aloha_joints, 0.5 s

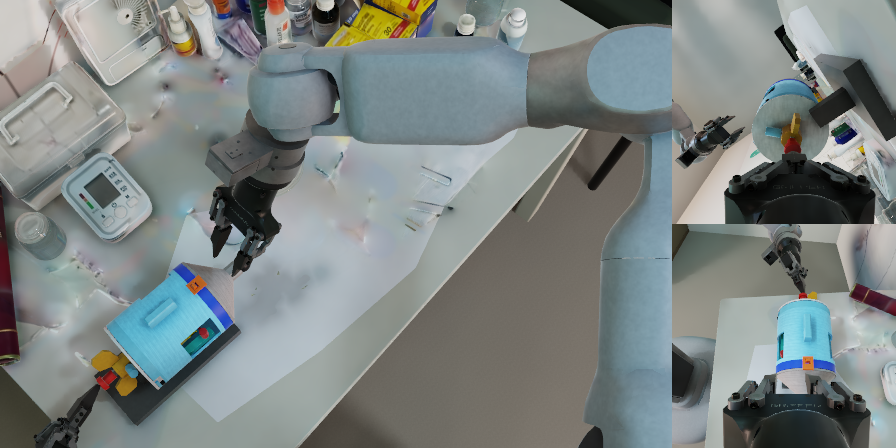R joints 40 53 -88 89 56 -22 -57, 477 -55 259, -9 49 -87, 99 13 -3, 34. L joints 45 -42 28 -51 89 -9 -80, 474 186 119, 31 -94 13, 59 8 -81, 0. Camera 126 24 1280, 28 -21 -94, -59 -81 0
[0.780, -0.740, 0.482, -0.890, 1.552, -0.163, -1.396, 0.00, 0.702, 0.924, -1.537, 1.545, 0.974, -0.378, -0.989, 0.33]

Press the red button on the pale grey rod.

[0.781, -0.746, 0.484, -0.902, 1.552, -0.162, -1.382, 0.00, 0.702, 0.924, -1.537, 1.545, 0.974, -0.378, -0.989, 0.33]
